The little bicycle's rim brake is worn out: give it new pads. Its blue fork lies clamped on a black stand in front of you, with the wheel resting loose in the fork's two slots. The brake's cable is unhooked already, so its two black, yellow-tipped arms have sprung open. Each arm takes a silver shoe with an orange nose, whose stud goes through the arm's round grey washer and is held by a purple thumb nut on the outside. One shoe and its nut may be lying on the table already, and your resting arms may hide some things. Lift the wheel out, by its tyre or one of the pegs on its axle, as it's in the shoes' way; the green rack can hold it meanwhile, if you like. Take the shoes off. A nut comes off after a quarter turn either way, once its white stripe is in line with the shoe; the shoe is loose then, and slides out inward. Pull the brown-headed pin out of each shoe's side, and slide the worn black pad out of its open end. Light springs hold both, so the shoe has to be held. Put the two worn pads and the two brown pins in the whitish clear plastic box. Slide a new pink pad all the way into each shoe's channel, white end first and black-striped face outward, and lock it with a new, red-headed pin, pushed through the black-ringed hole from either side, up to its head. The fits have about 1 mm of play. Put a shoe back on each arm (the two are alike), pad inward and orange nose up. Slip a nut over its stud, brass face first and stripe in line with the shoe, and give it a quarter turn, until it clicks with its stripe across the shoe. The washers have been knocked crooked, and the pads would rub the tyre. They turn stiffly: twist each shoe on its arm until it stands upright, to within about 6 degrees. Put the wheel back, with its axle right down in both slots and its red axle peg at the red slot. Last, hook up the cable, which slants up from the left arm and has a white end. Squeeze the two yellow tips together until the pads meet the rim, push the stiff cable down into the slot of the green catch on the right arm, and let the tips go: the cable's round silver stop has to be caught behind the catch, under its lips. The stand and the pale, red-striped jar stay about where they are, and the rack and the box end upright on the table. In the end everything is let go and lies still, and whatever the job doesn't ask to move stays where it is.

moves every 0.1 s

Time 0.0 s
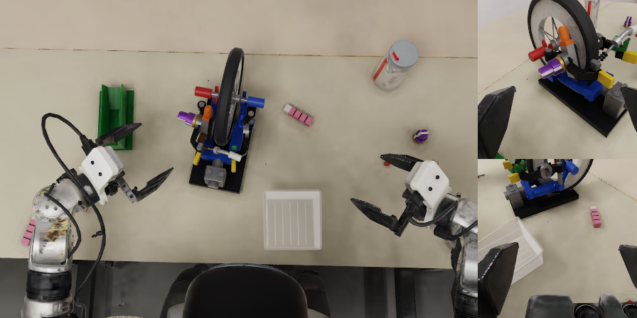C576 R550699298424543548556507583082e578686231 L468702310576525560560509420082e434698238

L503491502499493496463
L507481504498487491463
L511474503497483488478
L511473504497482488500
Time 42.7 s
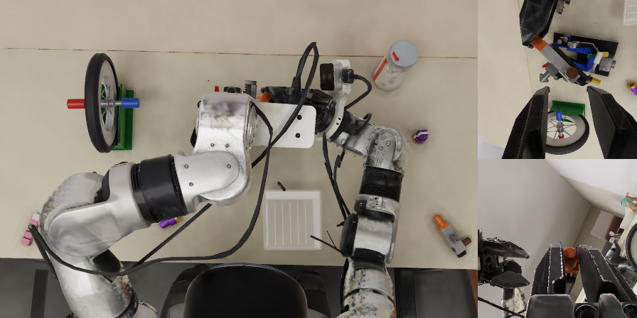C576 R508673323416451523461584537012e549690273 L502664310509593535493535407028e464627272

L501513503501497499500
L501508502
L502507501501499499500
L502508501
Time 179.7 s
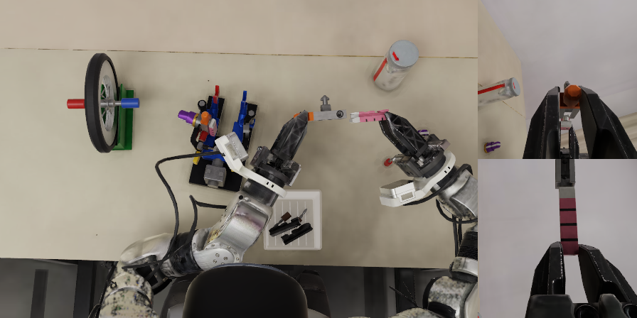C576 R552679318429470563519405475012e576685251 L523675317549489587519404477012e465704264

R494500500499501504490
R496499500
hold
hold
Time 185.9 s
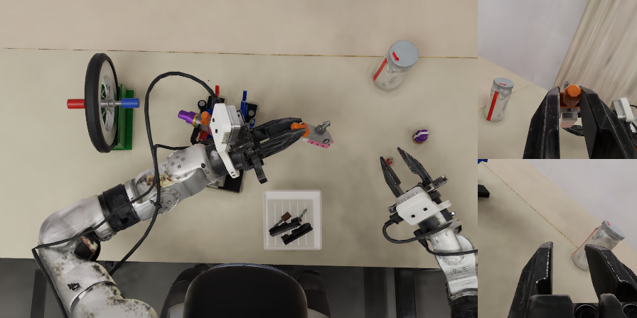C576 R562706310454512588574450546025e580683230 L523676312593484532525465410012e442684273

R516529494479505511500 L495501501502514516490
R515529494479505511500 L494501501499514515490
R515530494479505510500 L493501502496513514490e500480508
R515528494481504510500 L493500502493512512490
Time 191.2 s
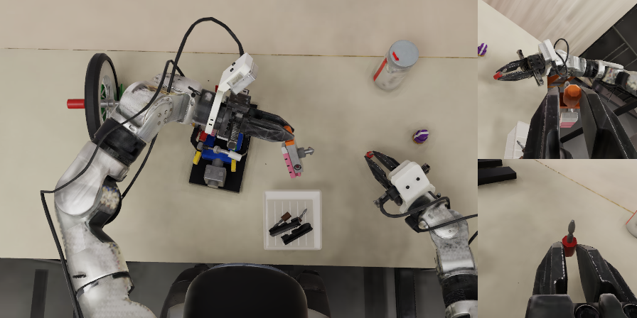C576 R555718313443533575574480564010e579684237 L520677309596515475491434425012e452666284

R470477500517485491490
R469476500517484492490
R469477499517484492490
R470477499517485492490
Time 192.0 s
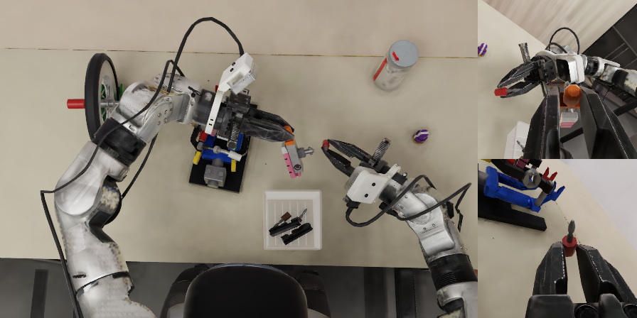C576 R534704313423521560539441571010e578684243 L520677309596515475491434425012e452666284

R468478497516484492490
R470475491515485493490
R471471486514487494490
R482479488509492496490
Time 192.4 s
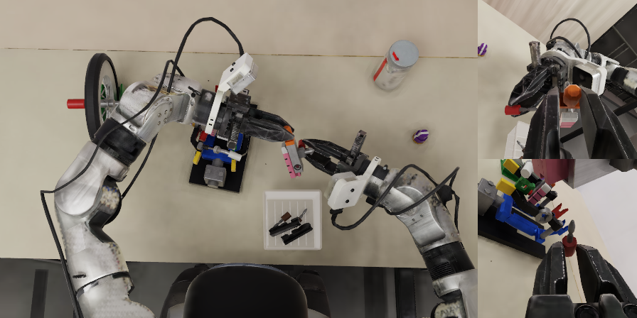C576 R524697311415521549520427566010e578683246 L520677309596515475491434425012e452666284

R491486496505497499490
R499491501e498504500
R500492502e498504500
R500493502
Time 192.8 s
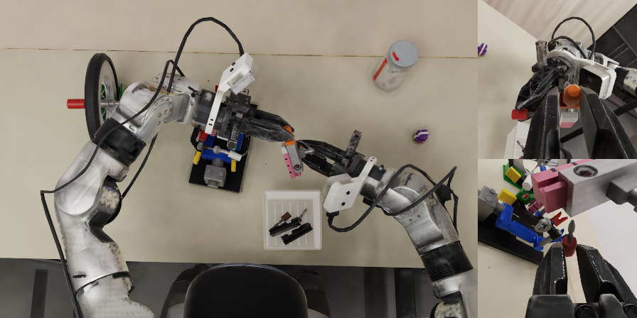C576 R523695310415520548519426564010e578684246 L520677309596515475491434425012e452666284

R501495501
R500496501
R500496501
R500498500
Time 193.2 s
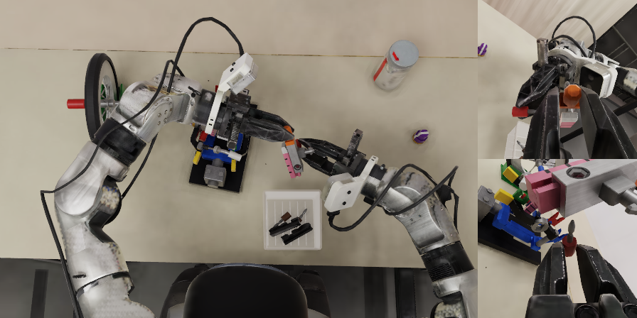C576 R523694310415520549519425564010e578684246 L520677309596515475491434425012e452666284

hold
hold
hold
hold
R500499498
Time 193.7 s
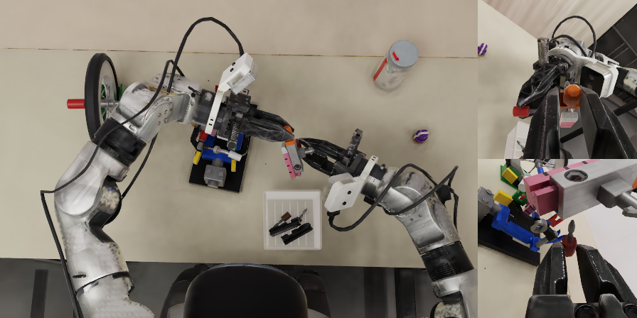C576 R523694310415519549519425563010e578684246 L520677309596515475491434425012e452666284

R500498496
R500497495
R501496496
R501496498
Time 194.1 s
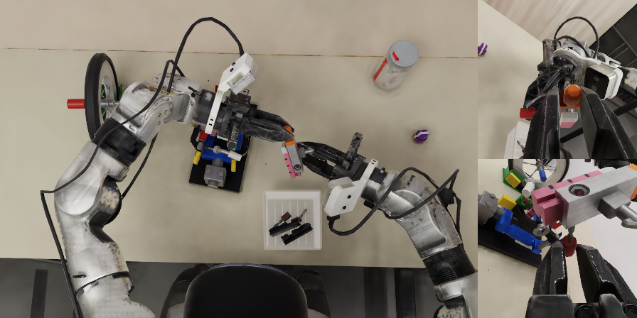C576 R522693309415519548519425563010e579683245 L520677309596515475491434425012e452666284

R501498500
hold
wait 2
R501499499
R501497498
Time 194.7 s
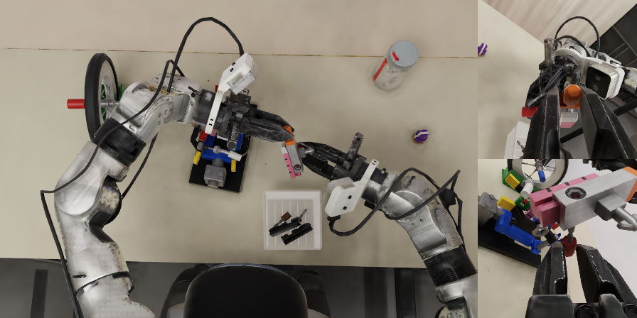C576 R523693308415519549519425563010e579682245 L520677309596515475491434425012e452666284

R500496496
R500495495
R500495495
R499495495
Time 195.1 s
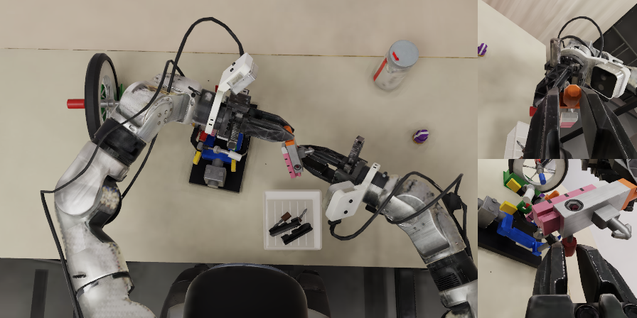C576 R523691307415519549519425563010e580681243 L520677309595515475491434425012e452666284

R499495495
R500495495
R500496497
R500497499
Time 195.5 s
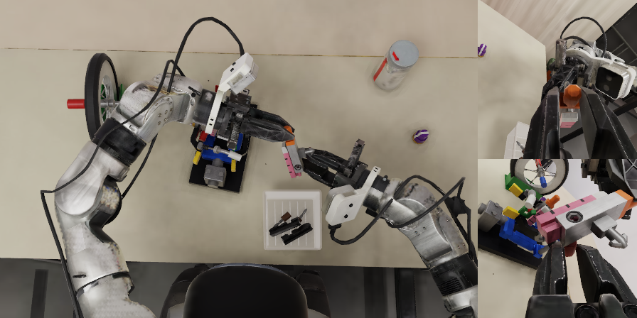C576 R522690305415519548519425564010e581679242 L520677309595515474490434425012e453666284

hold
hold
hold
R501500500500496495490
R501500500500492490490
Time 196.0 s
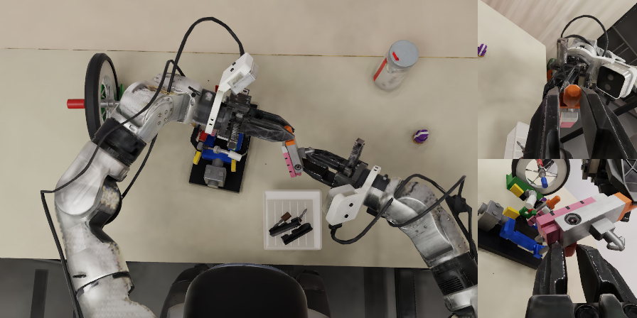C576 R522689305414522546515424564010e581679243 L520677309596515475490434425012e453666284

R501500500499489487490
R500501500498488487490
R500501499498488487490
R500501499498489487490
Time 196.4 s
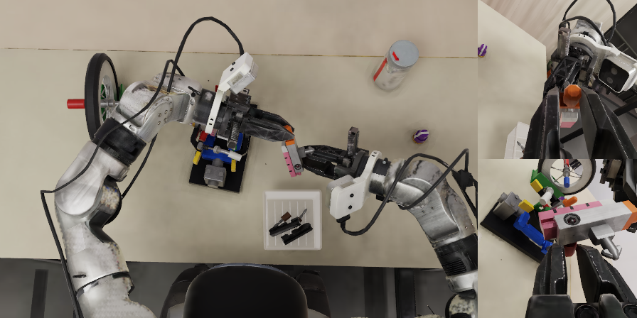C576 R522689305413538533492425566010e580676248 L520677309596515475491434425012e453666284

R500500499498493492490
R500500499499497497490
R500498498
R500497497
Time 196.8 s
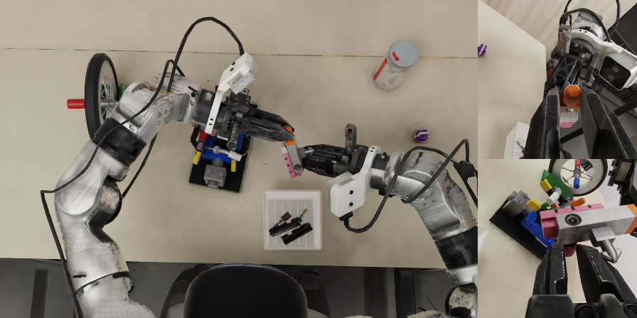C576 R522689305414542529486426566010e580675250 L520677309595515474490434425012e453666284

R500496496
R499496496
R499497497
R499497498
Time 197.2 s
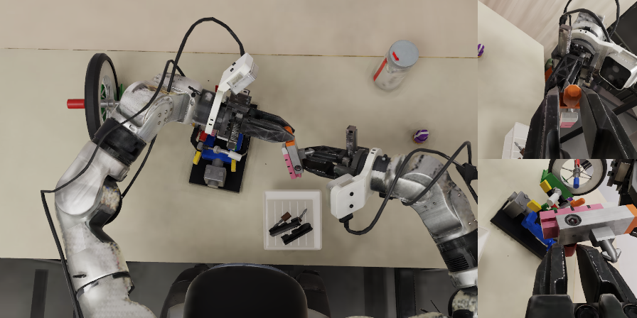C576 R522689304414542530487427567010e581674250 L520677308595514474489434426012e453666284

R499497498
R499497498
R499498498
R499498498
R499498499
R499498499
R499500501
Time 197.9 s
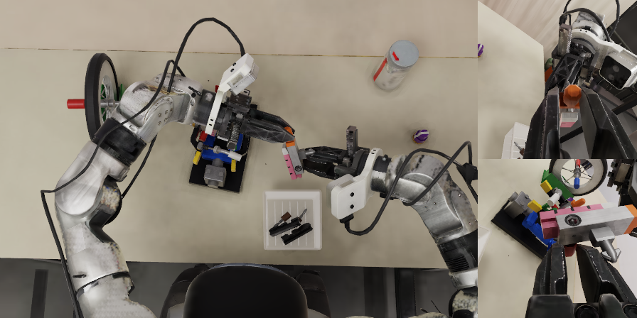C576 R523689304414542529487427567010e581674249 L520677308595514473489434426012e453666284

R499502503
R499502503
R500502503
R500502502500500499514
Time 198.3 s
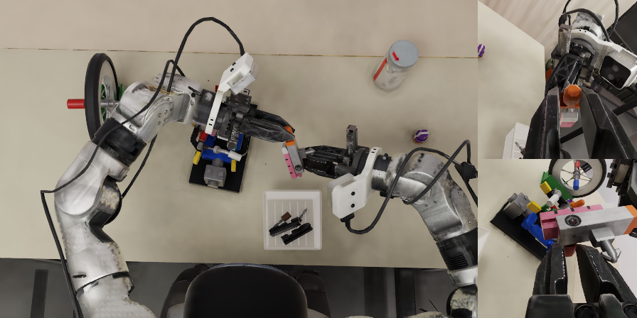C576 R523689304414542528486427567011e580675250 L520677308595514474490434425012e452666284

R500502502500500499506
R499501502
R499499503
R499500502
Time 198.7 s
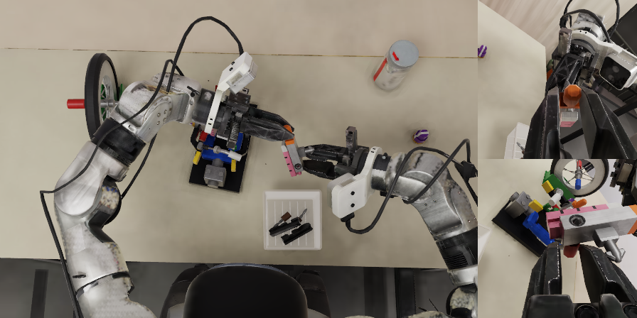C576 R523689304414542528485427567015e580675250 L520677309596515475490434425012e452666284

L501501498
L501500498
R499500501499494505500
R499501502498488510500
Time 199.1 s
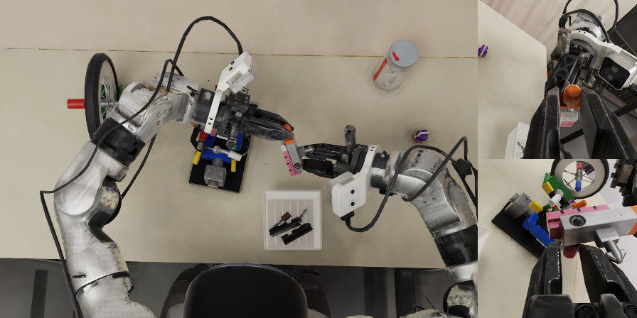C576 R522690305412540524485426566015e579676252 L520677309596515475491434425012e452666284

R501500502497485514500
R503501502496484515500
R504502501496490509500
R505504500497496503500
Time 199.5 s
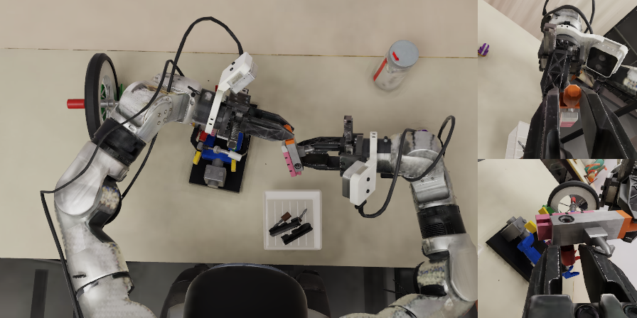C576 R521689305403525508486425564015e573683259 L520677309596516475492434425012e452666284

R505504499
R503504499
R503504499498501499485
R503504499498501499485
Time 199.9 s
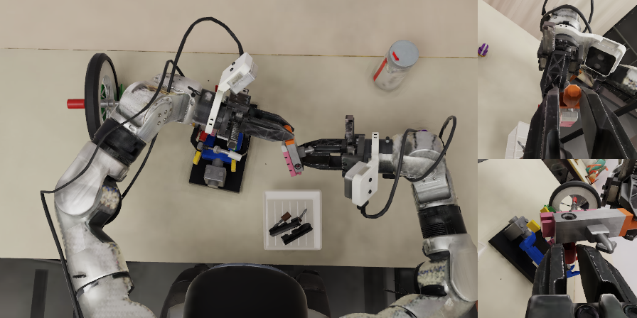C576 R521689305404525508486425565011e573683259 L520677309596516475491434425012e452666284

R502503500498501499490
R502502500498501499490
R501502500498500499490
hold
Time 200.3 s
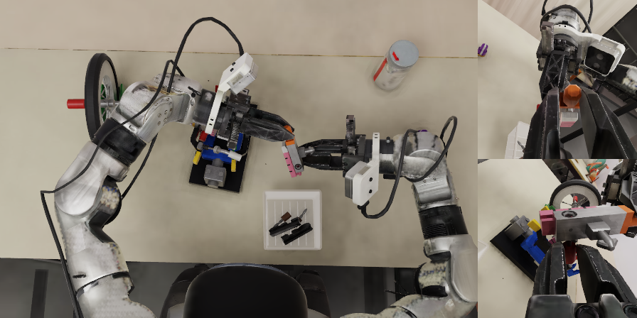C576 R522689305404526508485426566010e573683259 L520677309596515475491434425012e452666284

hold
hold
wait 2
R499499499504501500490 L499500499503500499490
R498498498507502499490 L499499498507501498490
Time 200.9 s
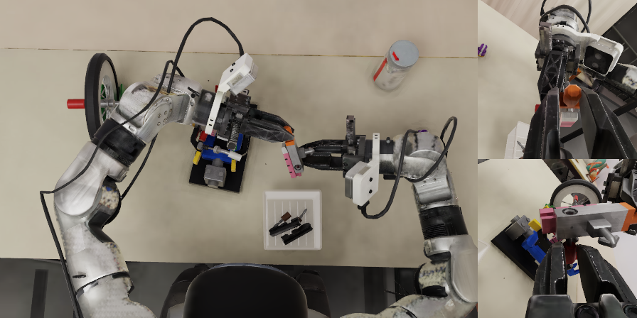C576 R522690305404526509486426565010e573683258 L520677308595515474490435424012e452666284

R499498498514503498490 L499499495513503497490
R499498499519504497490 L499498494518504497490
R499499500522504496490 L499498493521505496490
R500499500523505495490 L499499492522505496490
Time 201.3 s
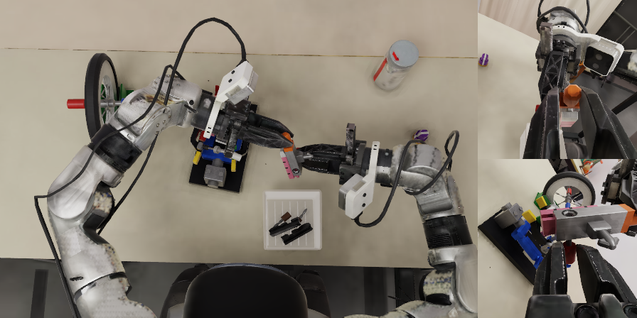C576 R522690305406527519486415551010e575684255 L519677306595516472484451414012e450667283

R500499500523505495490 L498499492523505495490
R500499500523505495490 L498499492523505495490
R500498501523505495490 L498499492523505495490
R500498501523505496490 L498500493522505495490
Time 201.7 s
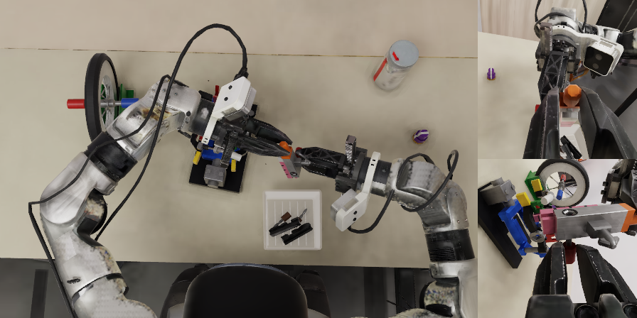C576 R522690305409525532484406529010e575686251 L518678303594518471475475406012e447669281

R500498501516503497490 L499499495515504496490
R500498501515503497490 L499499496515504497490
R500499500516504497490 L499500495516504496490
R500500500517504497490 L498501494517504496490
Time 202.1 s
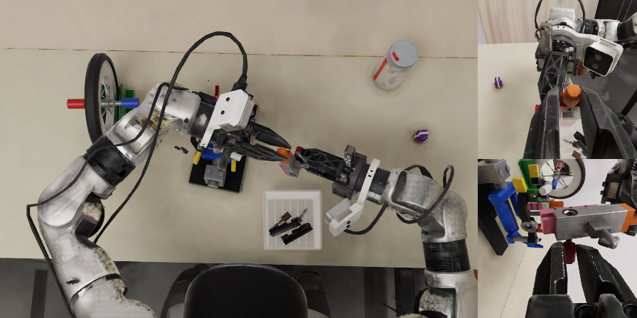C576 R522690305411522541481402512010e574690248 L518678301593519469470493405012e446670280

R499499500516503496490 L499500495516504496490
R499499500511502497490 L499499497511502498490
R500500499505501498490 L500499498505501498490
L500498499
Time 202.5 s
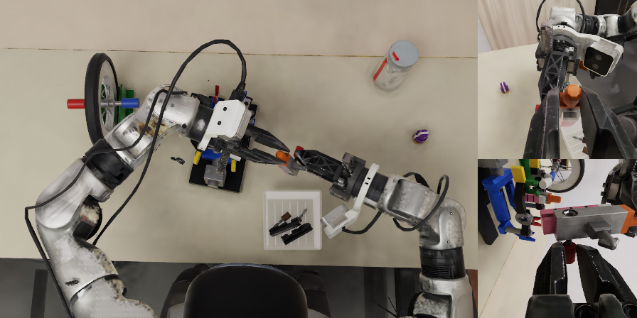C576 R522689305413520545478402501010e573692247 L518678300593521469468504405012e445671280

L500498500
L501498500
hold
hold
hold
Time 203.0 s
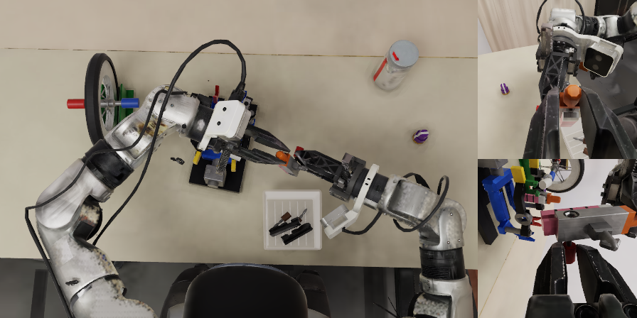C576 R522689305413520545478402501010e573692246 L518678300593520469467504406012e445671280

hold
hold
R499500499
R499500497
R499500497
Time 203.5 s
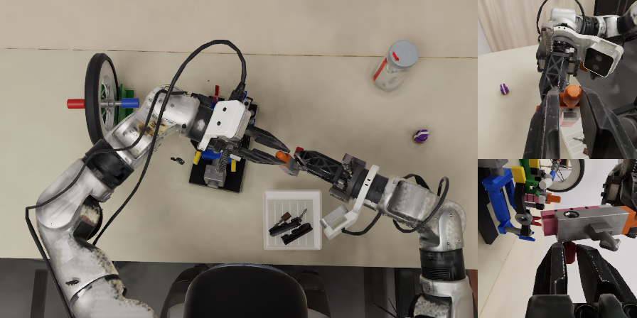C576 R522689305413520546478402501010e573692246 L518678300593520468467504406012e445671280

R499500498
R499500499500499500514
R499500499500499500509
R499500499500499500505
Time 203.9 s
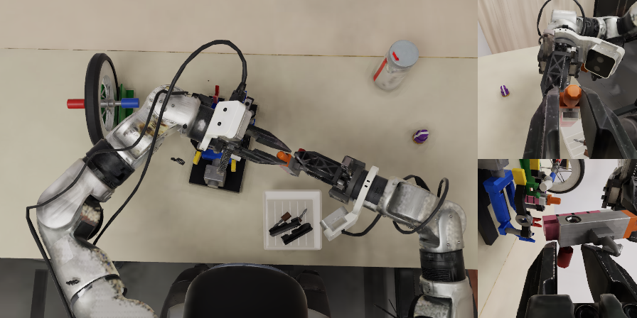C576 R522689304413520545478402501019e573692246 L518678300593519468467505406012e445671280

hold
hold
hold
R501500503
R502499506
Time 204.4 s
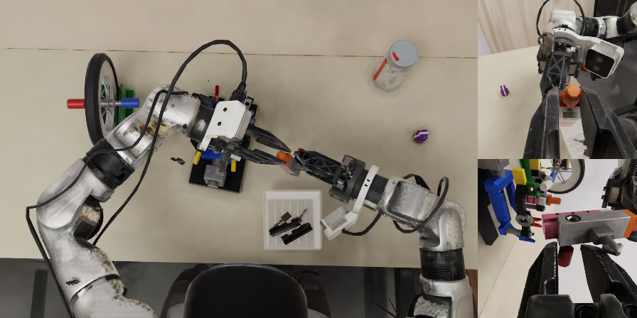C576 R522689305413520545478402501018e573692246 L518678300593520468467505406012e445671280

R503500506
R502500503
hold
hold
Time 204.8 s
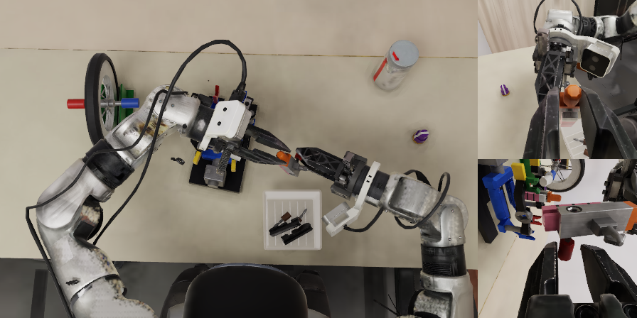C576 R522689306413520545478402501018e573692247 L518678300593520469467505406012e445671280

hold
R500500500500500500481
R500500500500500500481
R500500500500500500490
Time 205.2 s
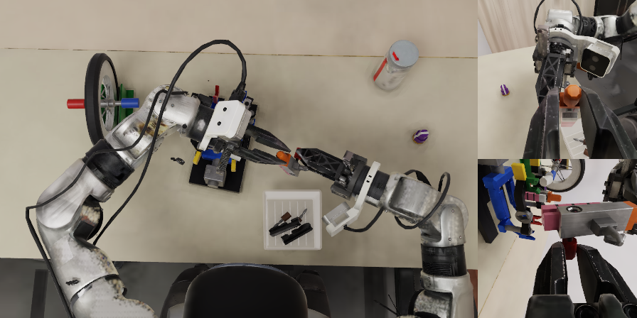C576 R522689306413520545478402501010e573692247 L518678300593520469467505406012e445671280

R500500500500500500491
R500500500500501500491
hold
hold
hold
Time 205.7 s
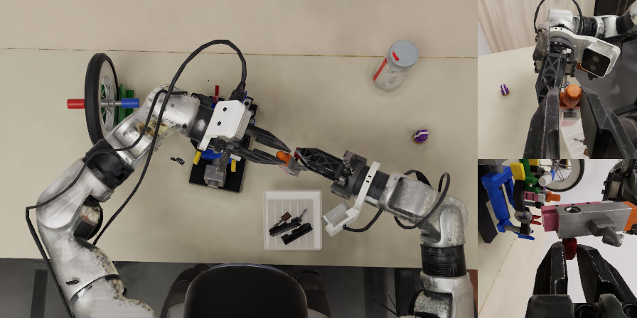C576 R522689306413520545478402501010e573692247 L518678300593520469467505406012e445671280

hold
hold
hold
hold
R500500500498500494491
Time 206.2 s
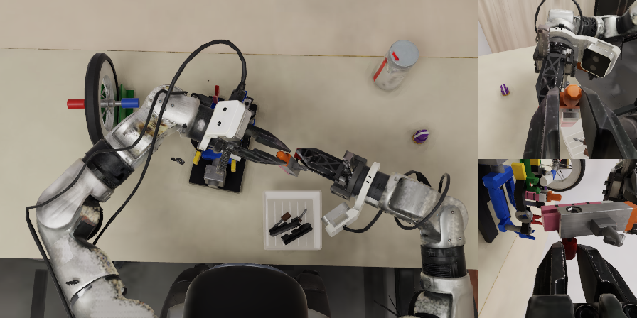C576 R522689306413521545477403501010e573691247 L518678300593520469467505406012e445671280

R500499500496500487491
R499499499494500483491
R499500498493501482491
R498501496495501489491
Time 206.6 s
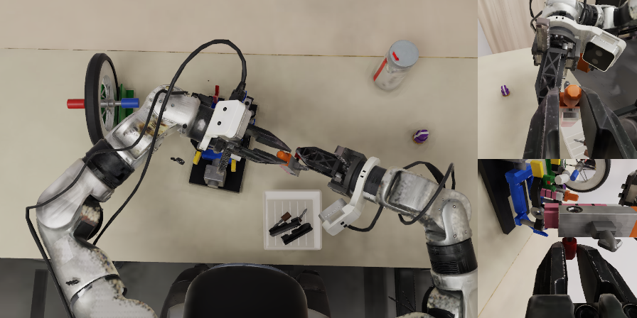C576 R522689306420540544458409507010e576686249 L518678300593519468467505406012e445671280

R497501495497500496491
R498500495
R498500494
R498500494
